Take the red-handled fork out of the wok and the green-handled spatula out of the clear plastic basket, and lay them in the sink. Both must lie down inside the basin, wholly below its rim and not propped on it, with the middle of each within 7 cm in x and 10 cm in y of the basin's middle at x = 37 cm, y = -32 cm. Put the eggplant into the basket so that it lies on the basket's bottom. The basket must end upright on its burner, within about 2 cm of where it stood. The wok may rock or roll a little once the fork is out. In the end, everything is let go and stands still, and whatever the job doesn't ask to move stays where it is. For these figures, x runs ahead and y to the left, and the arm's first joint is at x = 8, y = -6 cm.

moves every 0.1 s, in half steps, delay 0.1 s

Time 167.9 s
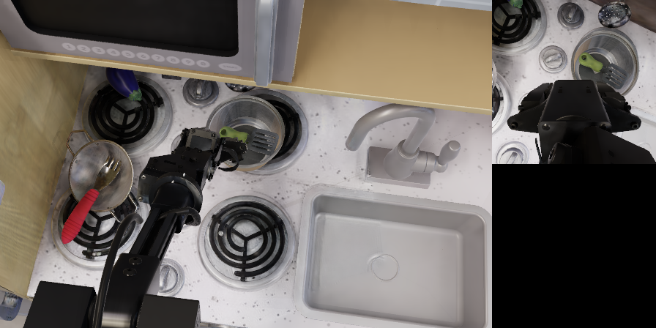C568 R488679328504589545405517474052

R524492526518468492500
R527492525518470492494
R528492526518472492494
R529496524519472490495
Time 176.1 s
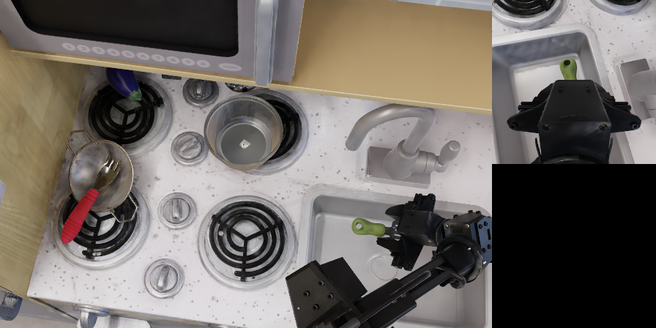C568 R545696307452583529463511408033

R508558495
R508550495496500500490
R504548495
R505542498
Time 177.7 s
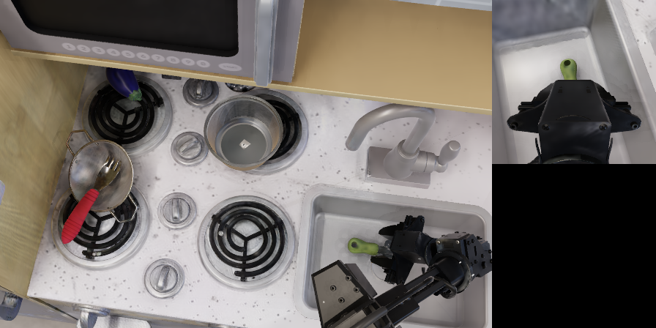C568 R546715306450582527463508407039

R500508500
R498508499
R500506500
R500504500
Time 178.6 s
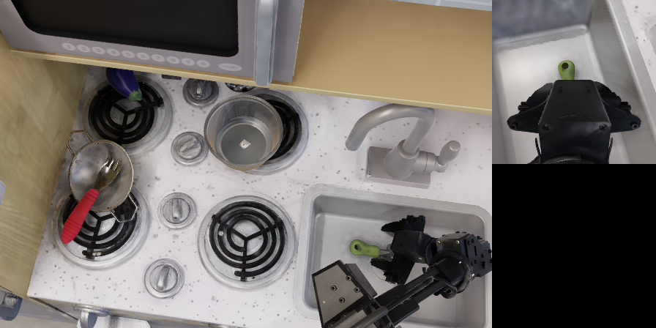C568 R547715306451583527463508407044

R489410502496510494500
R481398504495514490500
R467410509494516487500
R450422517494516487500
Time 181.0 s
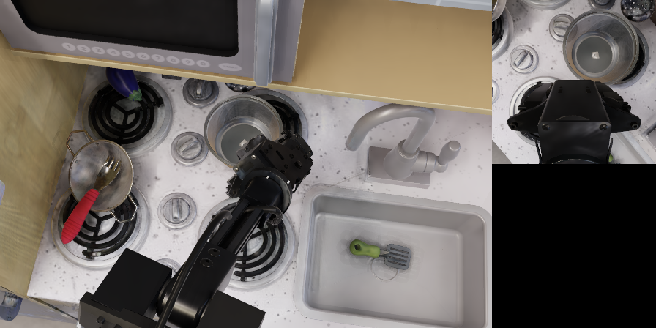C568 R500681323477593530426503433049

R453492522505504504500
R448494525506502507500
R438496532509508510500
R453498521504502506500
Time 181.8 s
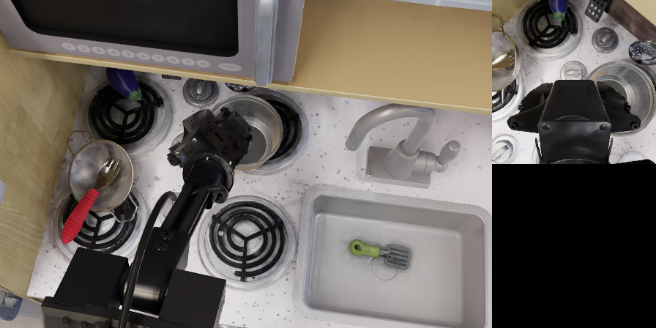C568 R482679333473588540418501443052

R442504538508508507500
R456504526504502506500
R453510527502500505500
R450516541504506506500
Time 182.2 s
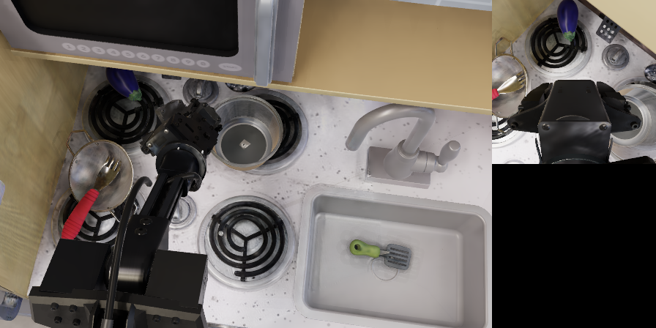C568 R474681338472586543416500446052

R461512530503504503500
R462518526501500503500
R468518533503504503500
R469520531
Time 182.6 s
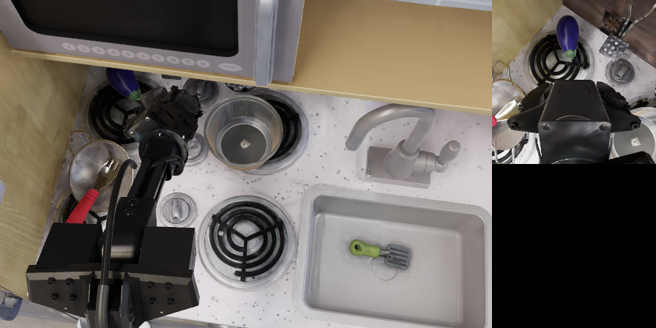C568 R468684345472584547414500450052

R476512517
R479510515502500501500
R480508518
R481510516502502501500
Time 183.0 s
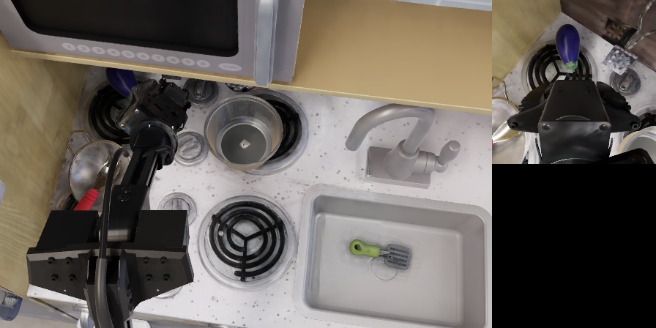C568 R465687349473583548412499452052

R482508512
R485508511
R485506511
R485506511
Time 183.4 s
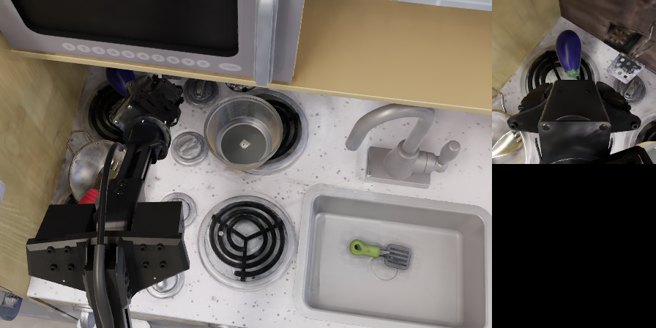C568 R462688352473583549412499453053

R485506511502500501500
R488504508
R490502503
R493498502
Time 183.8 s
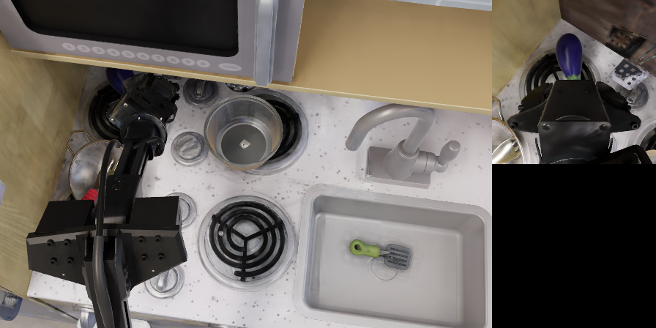C568 R461690353473583549412499453053

R493498502
R493498502
R493498502
R496498500
hold
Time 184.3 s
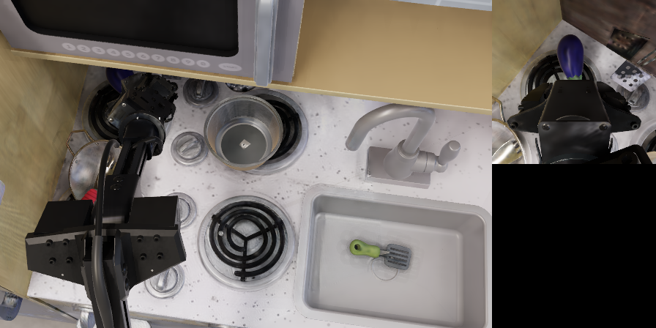C568 R461690353473583549412499453053

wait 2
R490508515498502499500
R480518529
R472526534496500499500
R468532533494502498500
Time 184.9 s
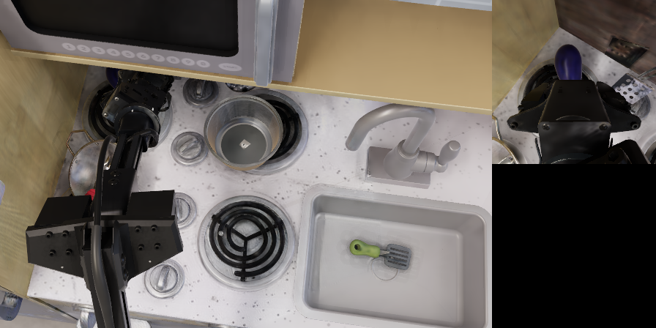C568 R459691358475582551410499456053

R474528528493500497500
R476524523491498496500
R483522517491498496500
R483520515489498496500
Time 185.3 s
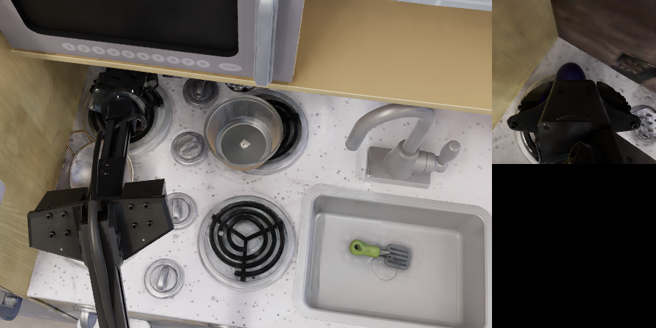C568 R454695365477585548409500458053

R492514505493498497460
R494508498498498499460
R500504496496498499461
R501502498498498499463
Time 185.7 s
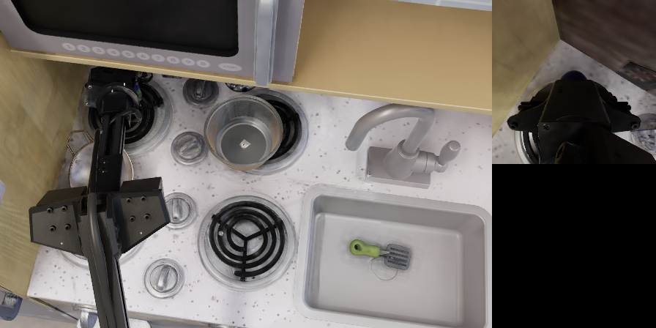C568 R452697367478586545410499457037

R501504496498498499464
R500504496497500501464
R513486488505500504490
R529468481513498505490
R540460468513502505490
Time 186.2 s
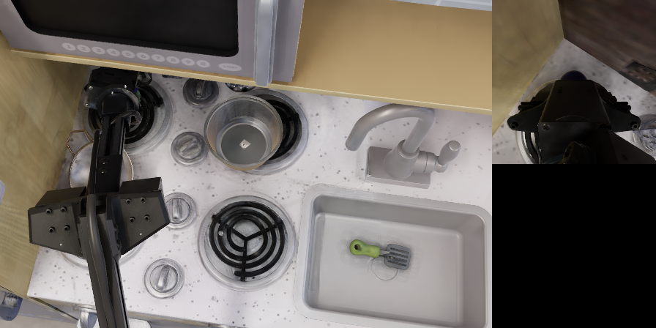C568 R452697365475585546411499454036

R547456462511504504490
R551458458507504503490
R551460458506504502490
R534470479506504502490
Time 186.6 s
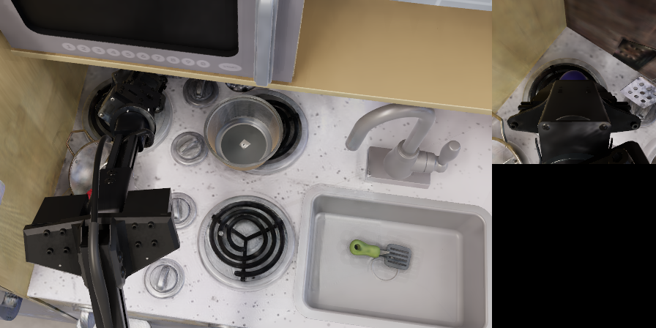C568 R458690356472582549412498452036

R539468483506506500490
R546464471506506500490
R555456468506508500490
R561452470508508501490
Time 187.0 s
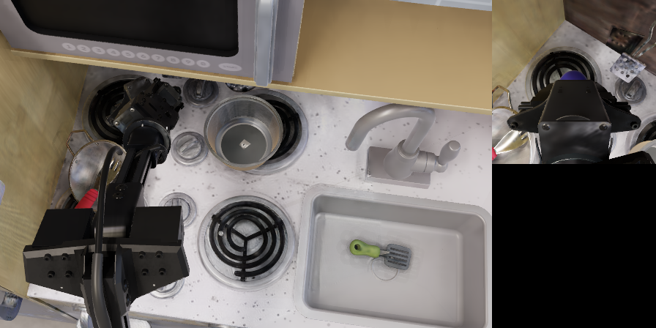C568 R463685349471581551412499452036

R541466484506506502490
R521484495502506501490
R509494499
R504494500
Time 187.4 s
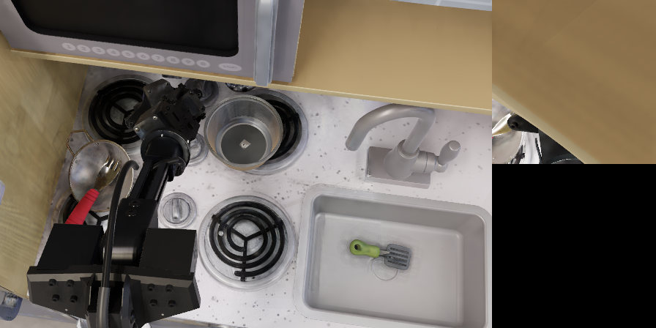C568 R469681347473579555411500455036

R504494500
R504494500
R506496500
R504498500
hold
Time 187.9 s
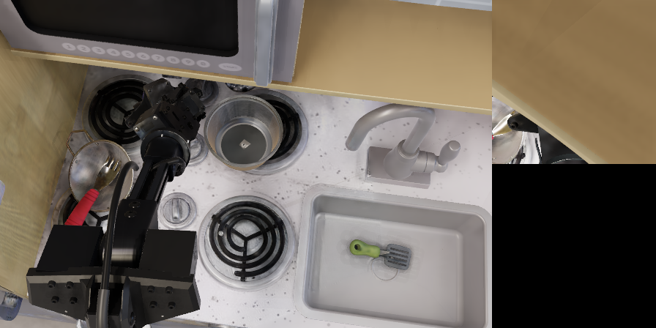C568 R470680347473579555410500455036

hold
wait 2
R524498499
R547498495500504500490
R569500493500508500490
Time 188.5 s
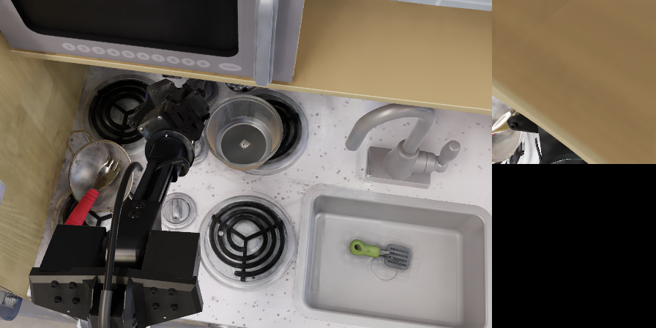C568 R472680347473579554411500455036

R574500492498508499490
R576498493498508499490
R574496492500506500490
R569512493495506496490
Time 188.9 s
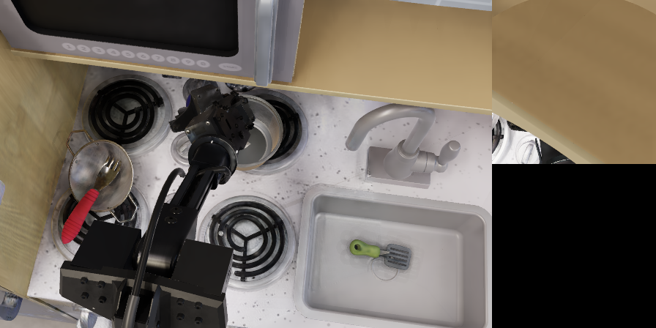C568 R486680344474580554408497460036

R560526495491506495490
R535520499493504497490
R513532499491502496490
R504536501489500496490
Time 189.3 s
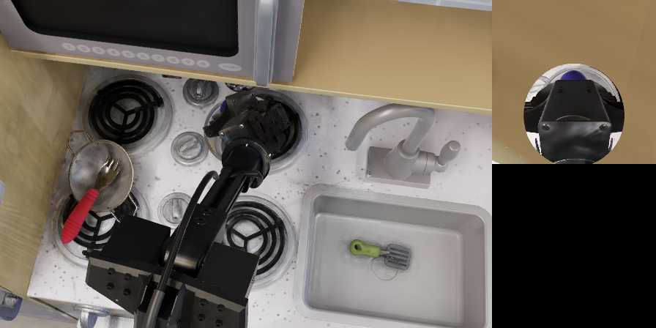C568 R495683343478583552407499463036

R501536503489500496490
R499532502491498496490
R499522504494498498490
R497520503496498499490
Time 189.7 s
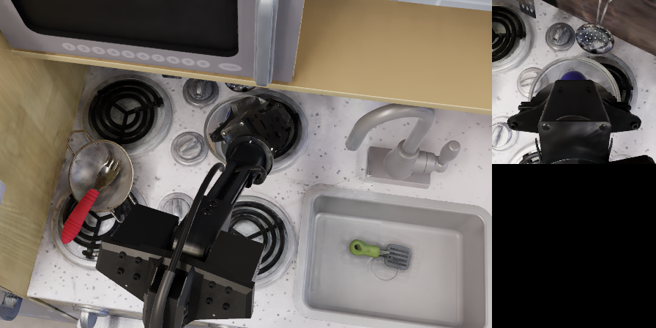C568 R497688343481587546407499464036

R495520502494498498490
R495522502495500496490
R494522504495498496490
R490522505494496498490
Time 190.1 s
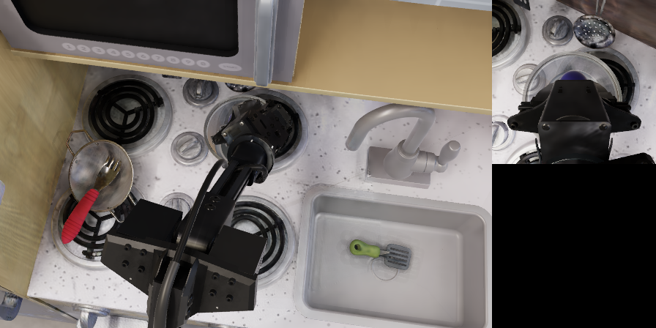C568 R497691342482588543407498464036

R492514505496498499514
R492508503498498499510
R494506504501498498507
R493506506
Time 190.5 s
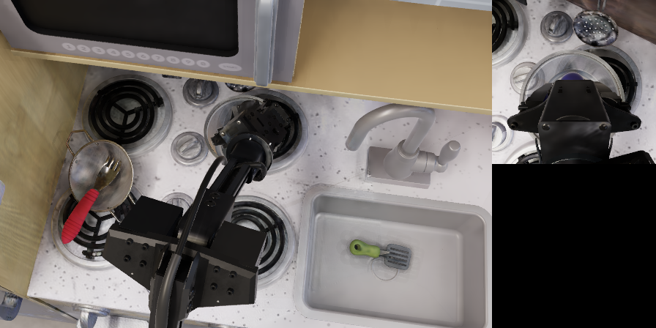C568 R497692343483589541407498464045

R492506503
R490506503
R494504504
R497502503
